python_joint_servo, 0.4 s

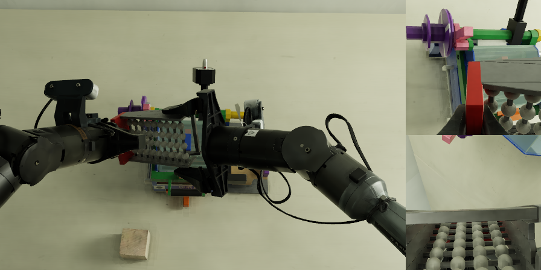R joints 37 84 -57 65 31 48, 270 20 242, 30 79 -53, -73 -16 -66, 99. L joints -29 74 -54 -14 39 -15, 286 117 221, 47 -39 -79, -14 -92 37, 9. Camera 3 2 849, 42 -3 -91, 0 -100 4
right.servo_j([0.653, 1.473, -0.995, 1.134, 0.549, 0.839])
right.gripper.move(0.099)
left.servo_j([-0.505, 1.292, -0.951, -0.251, 0.685, -0.263])
left.gripper.move(0.009)

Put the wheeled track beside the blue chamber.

right.servo_j([0.678, 1.510, -1.012, 1.168, 0.507, 0.796])
right.gripper.move(0.098)
left.gripper.move(0.000)
